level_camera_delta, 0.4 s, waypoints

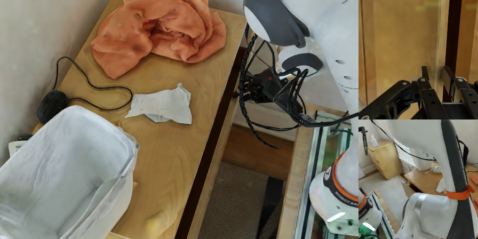R 186 1035 677, -65 76 5, -73 -64 23, 26. Camera 991, 0 87 50, 100 0 0

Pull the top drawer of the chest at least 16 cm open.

R589510471489500466499
